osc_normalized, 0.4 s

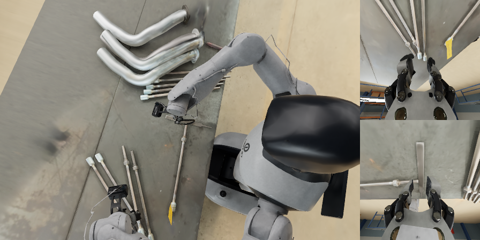R 425 -90 65, 0 0 -100, 8 -100 0, 33. L 462 384 202, 0 0 -100, -86 -50 0, 33. Camera 341 166 1086, 7 -23 -97, -94 -33 1

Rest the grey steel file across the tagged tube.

[0.000, 0.003, -0.058, 0.002, -0.001, 0.002, 0.45, 0.000, 0.000, 0.000, 0.000, 0.000, 0.000, 0.45]
